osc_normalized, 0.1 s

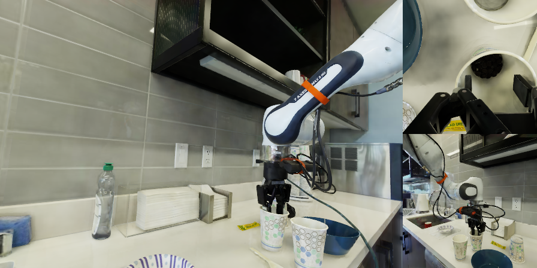R 559 -70 102, 0 -2 -100, 16 99 -2, 51. Camera 235 532 289, 76 -65 8, -65 -75 7

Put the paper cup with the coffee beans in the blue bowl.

[0.000, -0.001, -0.009, 0.000, 0.000, 0.000, -0.21]
